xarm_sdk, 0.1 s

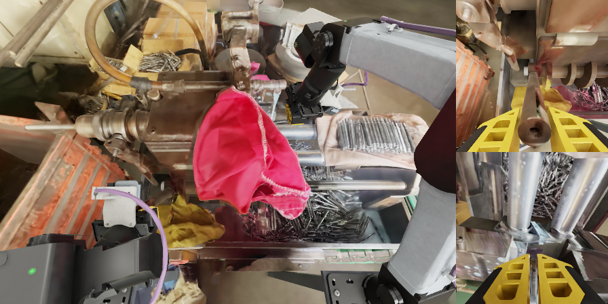R 406 -168 73, 3 15 -99, -98 -20 -6, 4. L 149 190 81, 70 1 -72, 2 -100 1, 25. Camera 48 1 539, 48 1 -88, 1 -100 -1
right.set_servo_cartesian([405.6, -168.4, 72.9, -176.8, 8.1, -78.3])
right.set_gripper_position(39)
left.set_servo_cartesian([148.6, 190.5, 81.1, 179.5, -44.0, 1.4])
left.set_gripper_position(228)

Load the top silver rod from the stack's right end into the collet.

right.set_servo_cartesian([394.0, -168.3, 72.8, -181.3, 11.1, -85.6])
right.set_gripper_position(0)
left.set_servo_cartesian([148.6, 190.5, 81.1, 179.5, -44.0, 1.5])
left.set_gripper_position(0)
